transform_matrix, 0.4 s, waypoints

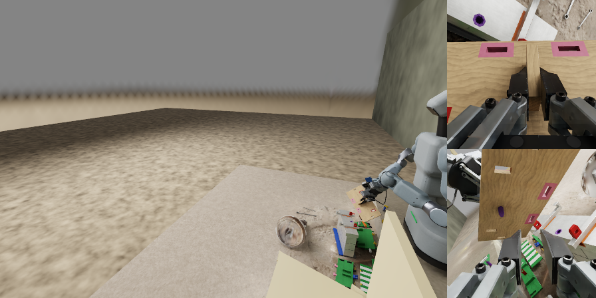R 326 -150 341, 33 94 -6, 76 -30 -58, 21. L 364 2 348, 41 -29 -86, 51 -71 48, 10. Camera 602 1836 1219, 44 -86 -28, -89 -45 0
right matrix: 0.562 0.759 0.329 0.326 -0.143 -0.303 0.942 -0.150 0.815 -0.577 -0.061 0.341; gripper: 0.021
left matrix: 0.756 0.507 0.415 0.364 0.638 -0.714 -0.290 0.002 0.149 0.484 -0.863 0.348; gripper: 0.010

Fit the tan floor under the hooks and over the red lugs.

right matrix: 0.247 0.885 0.395 0.368 0.072 -0.423 0.903 -0.208 0.966 -0.194 -0.168 0.331; gripper: 0.022
left matrix: 0.793 0.290 0.536 0.388 0.373 -0.926 -0.051 0.032 0.482 0.241 -0.843 0.329; gripper: 0.000
